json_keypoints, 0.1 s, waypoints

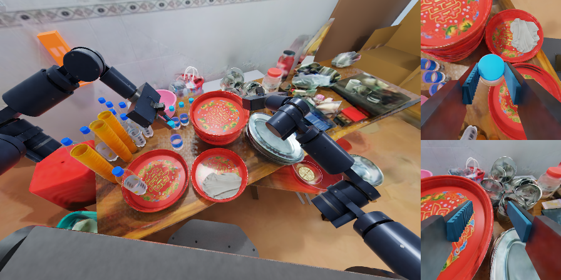R 763 -114 285, 81 31 -50, 37 -93 2, 45. L 555 232 276, 8 -53 -85, -99 -14 0, 30. Base. Head 7 53. Camera 154 11 715, 60 7 -79, 12 -99 0
{"right": {"points": [665.5, -151.7, 344.9, 750.7, -84.5, 284.3, 774.6, -144.4, 285.8]}, "left": {"points": [545.1, 294.8, 377.6, 529.8, 228.2, 275.9, 579.3, 235.3, 276.0]}, "base": [0.0, 0.0, 0.000], "head": [0.118, 0.918]}

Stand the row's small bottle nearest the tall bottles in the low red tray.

{"right": {"points": [665.8, -152.3, 344.5, 751.1, -85.1, 284.4, 774.6, -143.6, 285.5]}, "left": {"points": [458.2, 276.5, 407.6, 434.9, 221.0, 303.3, 454.1, 215.5, 303.8]}, "base": [-0.2, 0.1, 0.000], "head": [0.117, 0.913]}
